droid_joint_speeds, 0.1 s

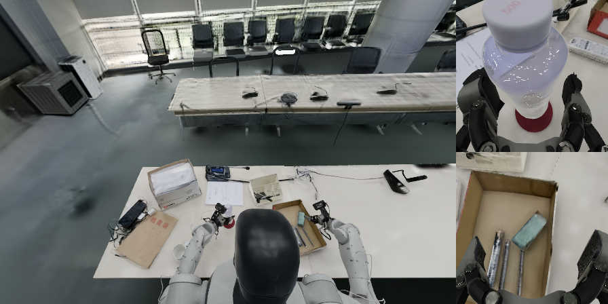R joints -99 -38 113 -99 -32 -28 45, 450 -444 176, 73 32 -60, 38 -92 -2, 120. L joints 85 -70 -73 -104 70 -21 -22, 467 94 149, 71 -62 -33, -66 -75 0, 79. Camera -53 70 1305, 68 2 -73, 1 -100 -2

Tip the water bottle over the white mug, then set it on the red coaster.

[0.00, 0.00, 0.00, 0.00, 0.00, 0.00, 0.00, 0.00, 0.00, 0.00, 0.00, 0.00, 0.00, 0.00, 0.01, 0.34]
